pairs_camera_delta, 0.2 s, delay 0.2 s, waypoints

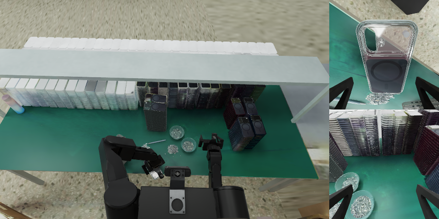R 283 175 1207, 2 -56 83, 100 4 0, 99. L -80 392 1318, -10 42 90, -83 47 -31, 99. Camera 1356, 1 -57 -82

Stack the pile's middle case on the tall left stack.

L: position x=-4 y=+13 z=+16 rotation rx=-0.5 ry=-0.8 rz=-0.1 grip=+1
